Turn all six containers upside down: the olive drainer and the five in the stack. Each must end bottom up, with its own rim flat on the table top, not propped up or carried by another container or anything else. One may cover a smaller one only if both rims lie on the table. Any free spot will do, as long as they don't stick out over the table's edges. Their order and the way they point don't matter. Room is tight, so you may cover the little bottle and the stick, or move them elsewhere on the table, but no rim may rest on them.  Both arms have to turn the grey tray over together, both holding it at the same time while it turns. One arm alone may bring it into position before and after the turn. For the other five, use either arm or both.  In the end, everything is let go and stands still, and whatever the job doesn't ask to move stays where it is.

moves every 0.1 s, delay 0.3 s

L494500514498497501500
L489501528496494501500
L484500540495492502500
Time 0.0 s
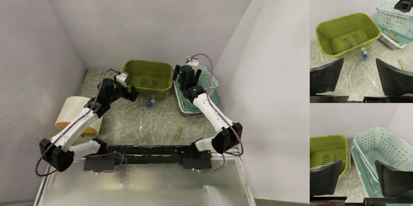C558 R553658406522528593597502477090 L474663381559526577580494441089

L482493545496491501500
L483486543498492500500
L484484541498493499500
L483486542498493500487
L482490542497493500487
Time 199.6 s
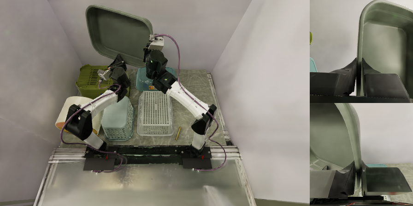C558 R497612410495483598599510507008 L449638421451487586497402483009

R480456489528504485493 L484458515529499484493
R479456486528504484493 L484457513529500484493
R479458484529505484493 L485456511530501483493
R479460482529506484493 L486458509530502483493
R477465480528507483493 L486460508529503483493
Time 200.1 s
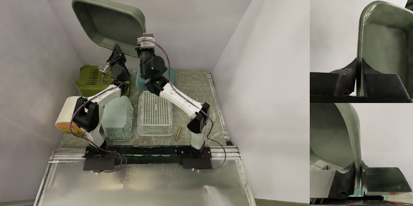C558 R492597406493455589600494504008 L448625427448469580482413454009

R477468479528507483493 L487462506529504483493
R477473477527508483493 L488464504529505483493
R476476476527509483493 L489466503528506483493
R475481475527510482493 L489469502528507482493
R475485475527510482493 L490472501528507482493
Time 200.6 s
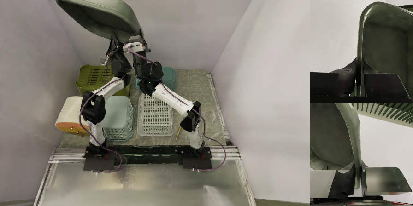C558 R485584400488433573598479497008 L446611430444456570468433433009

R476491476525510482493 L492477499526507483493
R478495478522510484493 L493483499523507484493
R480498481518510486493 L493488498519507486493
R485500488513509489493 L494494500514506489493
R487503492511508491493 L495498501511505490493
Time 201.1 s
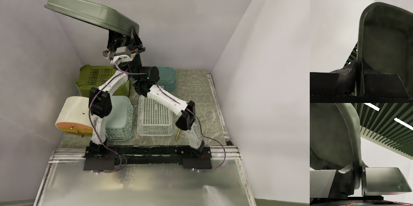C558 R477576390478416549591464480008 L446598431439446558453466419009

R489505495509508492493 L496501503510505491493
R489506495509508492493 L496501503510505491493
R490507496509508492493 L497502503509505492493
R490508496509508492493 L498503504509505492492
R491508496509508492493 L498503504509505492492
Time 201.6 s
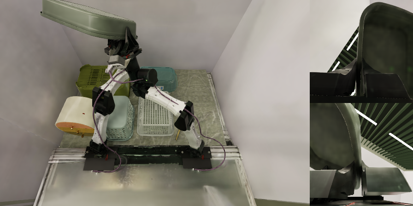C558 R473574383471412538587459471008 L445593429436444553447482417009

R492507497508508493493 L498502504508505493493
R494506500506507495493 L498503504506504494493
R496504501504506496493 L498504504504503496493
R497504503503505497493 L498504505503502497492
R498505504502505498493 L498505506503502497492
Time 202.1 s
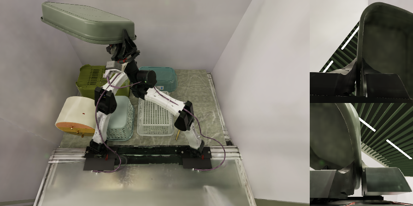C558 R470575381467411532583456465008 L445592428435444551443492418009

R498505505502505498493 L498505506503502497493
R498505505502505498493 L498505506503502497492
R499505505502505498493 L498506506502502497493
R499505505502505498493 L499506506502502497492
R499505505502505498493 L499506506502502497540
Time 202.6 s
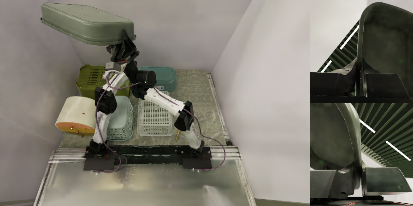C558 R470575380466411531582456464008 L445591428434444551442494418009

R499505505502505498493 L499506506502502497540
R498505506502505498493 L499506507502502498536
R494507506500503497493 L502506509500501501505
R490508507499502496493 L504506510
R490509507499501496493 L506507511498501503500
R489509507499501496493 L507507511498501503500
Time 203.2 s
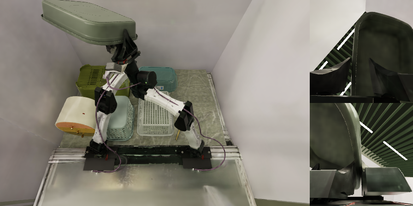C558 R472574379468410529582458461008 L443591427432445549441499419049

R489509507499500496493 L508507511497501503500
R499504501502500501493 L512519508494500511500
R509500495505500506493 L516530505491500518500
R517497491507500509493 L519537503489499525505
R520496489507500511493 L517525490492500528505
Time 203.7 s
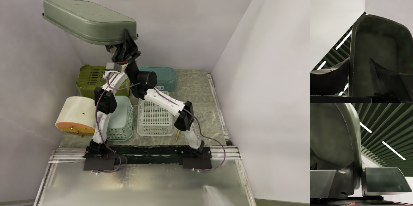C558 R472574379469409529582459460008 L442591427432445549441501419050

R513499493506500507493 L511508484496501529500
R506502497504500504493 L508502484497502530500
R511500506503504499493 L506497488498503528500
R519498513502509496493 L507499493496503527500
R527495519502513494493 L510502497495503525500
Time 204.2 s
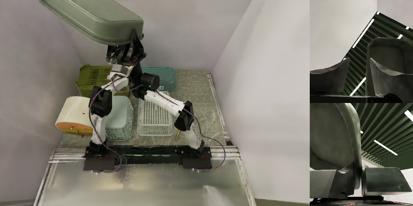C558 R481570373484404521587476457008 L446610430446441560445471422055

R537487518502514493493 L511503499494503525500
R544481513503513494493 L510503501493503525500
R544480509503511494493 L509505502492503525500
R541484508502509493493 L508505502492502524500
R536490512500509491493 L508506502492502524500
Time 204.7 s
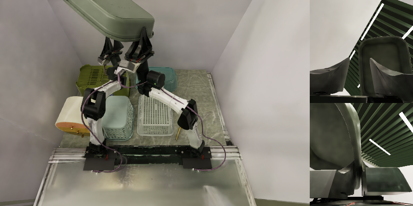C558 R492570380486403522581476446008 L443613429461434564453455424055

R531495516497508490493 L509507503492502524500
R528500519495507488493 L508508503491502525505
R527503521493507488493 L506509503491502525505
R526505523492506487493 L506509502491502524500
R526509524490505487493 L506509501492503524505
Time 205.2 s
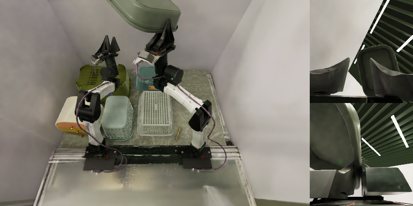C558 R514564382489403521571478433008 L441615429476432570464439429055

R525514525489504487493 L506511501491503524505
R524518526487504486493 L506512501491503524500
R524521527487503487493 L505513500491502524505
R523524527486503487493 L505513500491502524500
R523527528486503487493 L504514499491502524500
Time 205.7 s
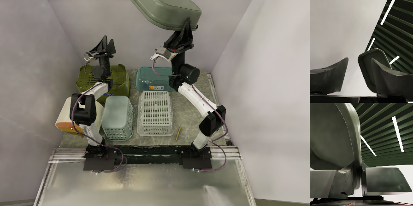C558 R532565386485405528559469426008 L438617430492435576479427435064

R522530528485502487493 L503515499491502523500
R523533527484502488493 L502516499491502523500
R523535526484502488493 L502517498492502523500
R523536525484502489493 L501518498492502523508
R524536523485501489493 L501518497492502523508
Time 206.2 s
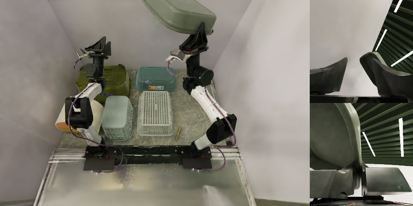C558 R547571390479411540546455424008 L435619431506442581496419442068

R525538523485501490493 L500518497492502523506
R525540523484501490493 L500517495492502523506
R524541523484501491493 L499515495493502523505
R524542522484501491493 L498514494493502523500
R523543522484500492493 L497512494494502523505
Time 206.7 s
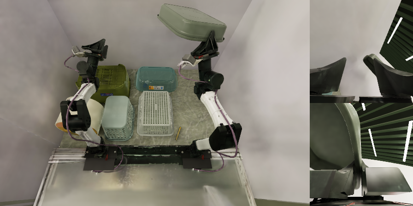C558 R560580394475418552535443426008 L432624431517451586513415449076

R524544523484500492493 L496509493495502523505
R524545523483500493493 L496505492496502523500
R523546524484500493493 L496503491497502523500
R522547525484500494493 L495503490497502523500
R521547526484500494493 L494504490497502523500
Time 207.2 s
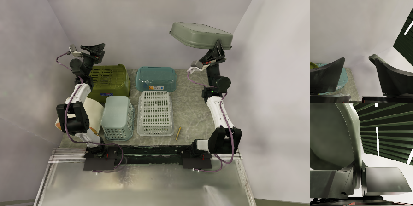C558 R574594399472430565521429433008 L427632430527468591533414460085

R513537522487499496493 L498502492499502518500
R513540527487499497493 L497503492499503518505
R515546532486500497493 L496504492498503519505
R520553537485501496493 L492504491498503521500
R518545531487502497493 L495500492500502517500
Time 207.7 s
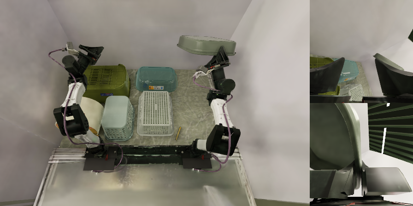C558 R583605402470440574513420441008 L423636428533481592549420466086

R515543529489501496493 L495502491499502518500
R512541527490500496493 L495504490499503519500
R515546530490501495493 L492505489498503521500
R515540525491501496493 L493501490500503517500
R513542525491501496493 L494503490499503518500
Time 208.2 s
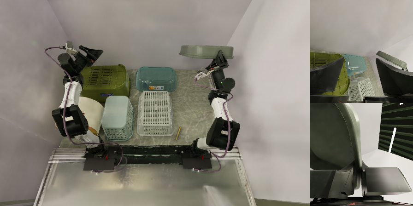C558 R588618410469450581509414450008 L420640427537492593561427470089

R511541524492501496493 L494504489499504519500
R511545527492501496493 L491505489499504521500
R511539523493501497493 L493502490500503517500
R511542523492500498493 L493505490499504517500
R509542521493500498493 L492508490498504518500
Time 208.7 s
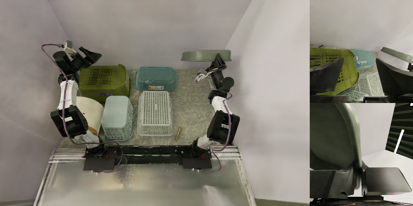C558 R592630418468459585505409458008 L415644425538504592573438473089

R509546523493500497493 L489508489498504520500
R507540520494500498493 L492505492499504517500
R506539513495500498493 L497504495500504512500
R504536506 L501502497500504507500
R503537503 L503500499501504505500
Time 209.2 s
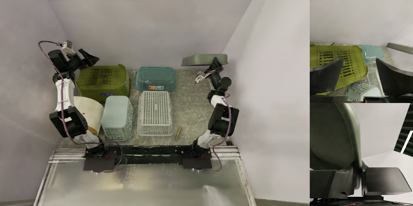C558 R595643426468466588503406465008 L410647422537515592583451474089

R503540504 L503498500502504504500
R503532504 L502496500503503503500
R503527502 L502495501503503503500
R502521501 L502495501503503503500
R502521500 L502495501503503503500
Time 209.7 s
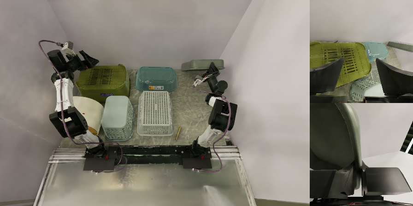C558 R596656428468470590502405469008 L409649421537519591586455475089

R503523502 L502495501503503503500
R503520502 L502494501503503503500
R503517501 L502495501503503503500
R503517499 L502495501503503502500
R503519498 L502495501502503502500
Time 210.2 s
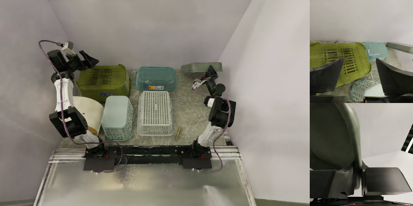C558 R596661428467469589501406467008 L409649421537519591586455475089

R504522498 L502495501502503502500
R504522498497500500493 L502496501502502502500
R504518499 L501497501502502502500
R503514501 L501498501
R503512502 L501499501
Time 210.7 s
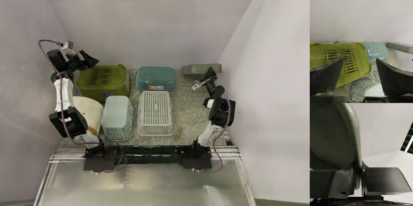C558 R596663426467468589501406466008 L410648420538519591586456473089

R503512503 L501499501
R503513503 L501498501
R503513503 L501498501
R503513503 L501498501
R503513503497499501493 L501499501
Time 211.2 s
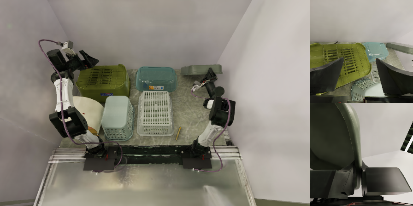C558 R596664426468468589501406466008 L410648420538518591586456473089

R503513503497499501493 L501499501
R503513503 L501499501
R504513503497500500493 L501498501
R504514503497500501493 L501499501
R503513503497500501493 L501499501
R502510502 L501498501
R501509502 L501499502
R502509502 L501499502
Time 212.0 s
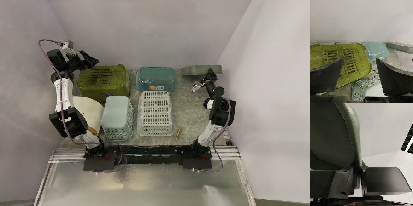C558 R596665426467468589501406467008 L410648420538518591586457472089

R502509502 L501499501
R502509502 L501499501
R502509502 L501499501
R501509502 L501498501
R501508502 L501498501
R501506501 L501499502
R501505501 L500499502
R501505501 L500498502
R501505501 L500499502
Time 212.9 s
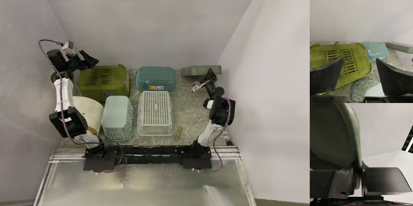C558 R596666426467469589501406467008 L410648420538518591586457472089

R501510492492501500514 L500499502
R502515483486502500512 L500499502
R502519476481502500530 L500499502
R502518473478502500520 L500499502
R501522476475502500533 L500499502
R501534479471502500520
R500543481468502501533
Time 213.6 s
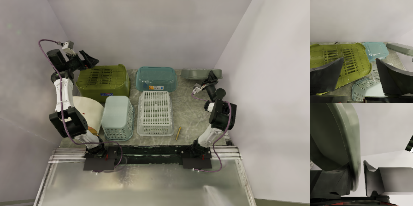C558 R597668420469476592499403475031 L410648420539518590586457472089

R500550481466503502521
R500560482464503502521
R500566483462503502508
R502569484462504501510
R502567484464505500506
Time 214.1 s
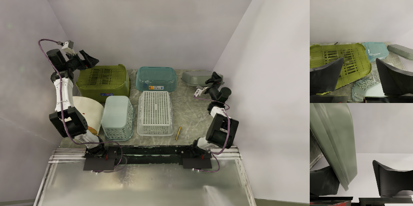C558 R598668412473495596495400493076 L410648420539518590586458471089

R502561484468505499500
R500557484471504498500
R499542487478503498500
R497540489484501499500
R495540490488500500500
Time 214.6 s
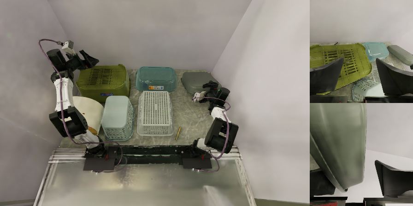C558 R599689407478531593497405531089 L410648421539518590586458471089

R495544489491499500500
R494549486492498501500
R494544489495498501500
R496534493498498500500
R496527496
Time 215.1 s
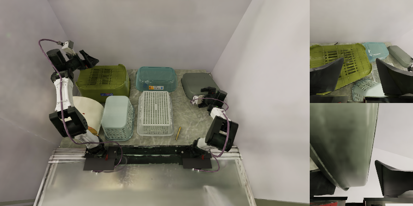C558 R601702403483546587496411546089 L410648421539518590586458471089

R497524497
R497524497
R497524496
R498520496496501506500
R500516495493504510500
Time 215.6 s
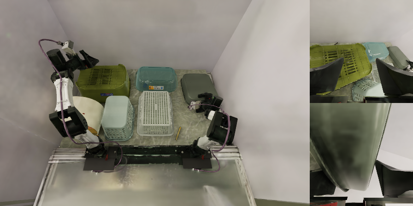C558 R600717400483550585495413550089 L410648421539518590586458471089

R502514493488508516500
R504515492485511521500
R506516491481513525500
R506519487478515528500
R503521475478513526500
